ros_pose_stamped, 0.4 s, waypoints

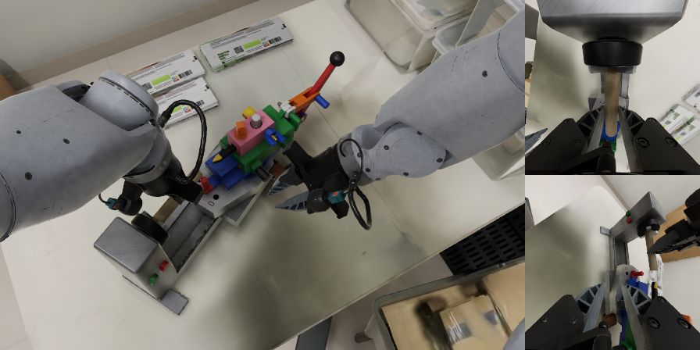R 369 -135 147, 29 65 -70, 73 33 60, 23. L 453 -4 150, 2 -19 -98, 86 51 -8, 19. Camera 117 23 809, 41 -21 -89, -47 -89 0
right_pose: {position: {x: 0.3686, y: -0.1349, z: 0.1467}, orientation: {x: -0.434, y: -0.814, z: -0.385, w: 0.027}}
right_gripper: {position: 0.0234}
left_pose: {position: {x: 0.4526, y: -0.0038, z: 0.1504}, orientation: {x: 0.491, y: 0.866, z: -0.076, w: 0.058}}
left_gripper: {position: 0.0190}

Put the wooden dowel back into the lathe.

right_pose: {position: {x: 0.3684, y: -0.1355, z: 0.1466}, orientation: {x: -0.433, y: -0.814, z: -0.385, w: 0.026}}
right_gripper: {position: 0.0246}
left_pose: {position: {x: 0.4465, y: 0.0062, z: 0.1504}, orientation: {x: 0.488, y: 0.868, z: -0.078, w: 0.055}}
left_gripper: {position: 0.0000}
